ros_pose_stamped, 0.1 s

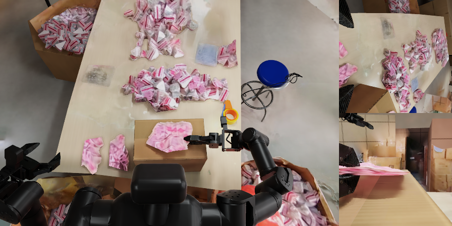R 384 -116 349, 6 98 -16, -1 -16 -99, 8. L 273 446 545, 77 -28 -58, -37 -93 -4, 95. Camera -37 -33 1547, 43 0 -90, 2 -100 1
right_pose: {position: {x: 0.3841, y: -0.1156, z: 0.3486}, orientation: {x: -0.763, y: 0.024, z: -0.021, w: 0.646}}
right_gripper: {position: 0.0080}
left_pose: {position: {x: 0.2734, y: 0.4462, z: 0.5453}, orientation: {x: 0.870, y: -0.177, z: 0.455, w: 0.070}}
left_gripper: {position: 0.0946}

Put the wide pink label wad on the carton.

right_pose: {position: {x: 0.3807, y: -0.1106, z: 0.3471}, orientation: {x: -0.779, y: 0.025, z: -0.020, w: 0.626}}
right_gripper: {position: 0.0198}
